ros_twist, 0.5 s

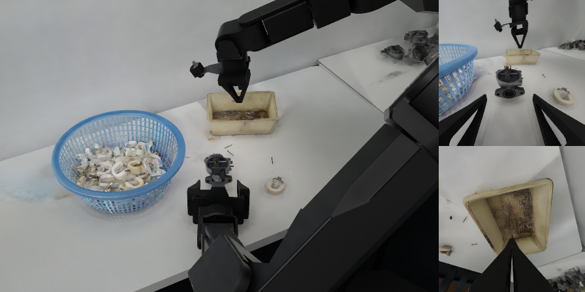R 543 -103 83, -9 -12 -99, 48 -88 7, 0. L 414 142 46, 60 -78 -14, -79 -61 0, 78. Camera -98 795 839, 48 -61 -64, -79 -62 0

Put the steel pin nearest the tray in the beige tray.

right_twist: {linear: {x: 0.003, y: -0.009, z: -0.049}, angular: {x: 0.00, y: 0.00, z: 0.00}}
right_gripper: {position: 0.000}
left_twist: {linear: {x: 0.000, y: 0.000, z: 0.000}, angular: {x: 0.00, y: 0.00, z: 0.00}}
left_gripper: {position: 0.080}
